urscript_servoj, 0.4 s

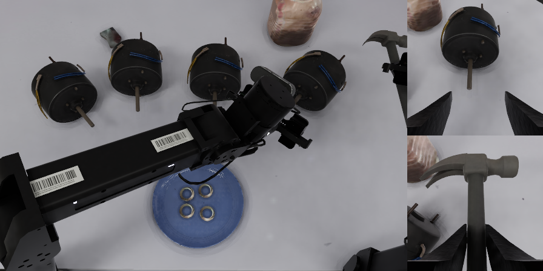R joints -25 93 74 -31 -23 -8, 418 -420 139, 70 11 -70, -5 -98 -20, 20. L joints -60 112 93 -19 -12 -14, 309 -157 153, 56 -56 -60, -66 -74 8, 59. Camera -3 -8 701, 43 1 -90, 0 -100 -1
servoj([-0.4402, 1.6168, 1.2972, -0.5482, -0.3930, -0.1434]) # right
rq_move(197) # right
servoj([-1.0425, 1.9596, 1.6241, -0.3362, -0.2019, -0.2501]) # left
rq_move(83) # left

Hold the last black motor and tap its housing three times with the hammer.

servoj([-0.4068, 1.7001, 1.0151, -0.1005, -0.2563, -0.2471]) # right
rq_move(245) # right
servoj([-1.0446, 1.9467, 1.6208, -0.3452, -0.2052, -0.2530]) # left
rq_move(80) # left
